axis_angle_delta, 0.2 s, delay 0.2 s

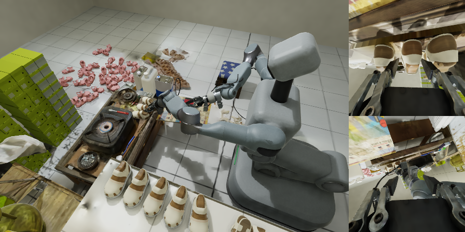R 468 -90 170, 84 40 -36, -28 90 33, 70. L 770 -58 48, 72 -8 -69, 14 99 3, 59. Camera 220 738 1093, 24 -59 -77, -93 -37 0

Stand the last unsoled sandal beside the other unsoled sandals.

right position: 0.0 0.0 0.0; rotation: -0.23 0.31 0.92 0.1; gripper: 7.0
left position: -2.2 0.2 5.8; rotation: -0.96 0.27 0.06 0.1; gripper: 6.1
